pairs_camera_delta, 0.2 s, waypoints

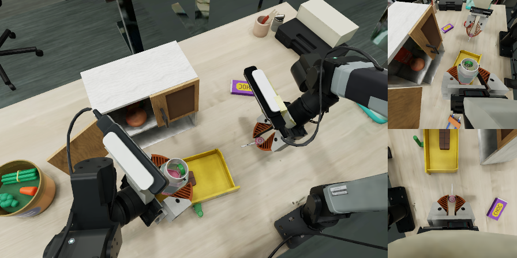R 183 29 653, -48 53 70, -31 -85 43, 25. L -46 108 542, 56 -22 80, 67 69 -27, 63. Camera 659, 0 -46 -89

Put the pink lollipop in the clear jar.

R: position x=-8 y=+4 z=-12 rotation rx=-8.2 ry=+5.5 rz=+7.4 grip=-14 | L: position x=+0 y=+0 z=+0 grip=-15
